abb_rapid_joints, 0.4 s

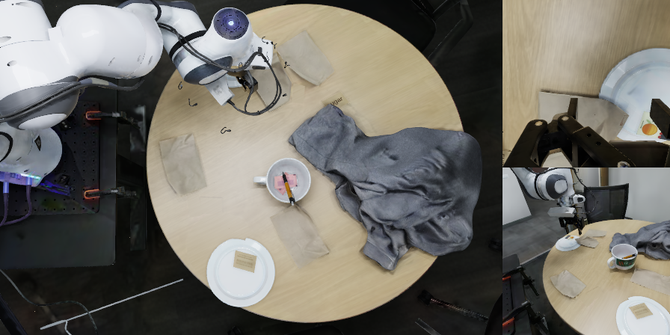R joints 8 29 10 -124 -13 154 -10, 530 183 113, 1 -1 -100, -60 80 -1, 79. Camera 552 -211 1381, 0 12 -99, 100 -4 0
MoveAbsJ [8.5,29.4,9.7,-124.0,-12.6,153.7,-9.7], vmax, fine, tool0;
g_MoveTo 79.2;

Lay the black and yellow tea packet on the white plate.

MoveAbsJ [14.8,34.3,9.5,-116.6,-10.8,150.5,0.0], vmax, fine, tool0;
g_MoveTo 79.5;
